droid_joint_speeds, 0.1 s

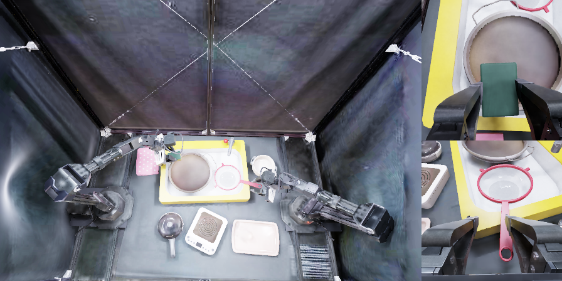R joints -43 -39 74 79 25 -93, 98 -221 104, 16 78 -60, 97 -23 -5, 36. L joints 52 -9 35 -41 44 66, 226 163 152, 4 -63 -78, -99 -15 7, 34. Camera -226 2 1241, 45 -1 -90, 2 -100 2

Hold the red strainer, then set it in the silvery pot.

[-0.67, 0.02, 0.19, 0.09, 0.47, -0.59, 0.39, -0.40, 0.46, -0.42, -0.45, -0.03, 0.45, 1.00]
